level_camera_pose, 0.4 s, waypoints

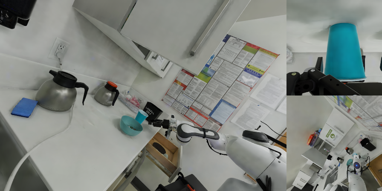R 247 297 907, -84 48 26, -30 -1 -95, 89. Camera 381, 9 15 98, 85 -53 0
R562574477416548526470499405089

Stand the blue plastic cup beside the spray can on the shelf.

R556579479415546526472501404089
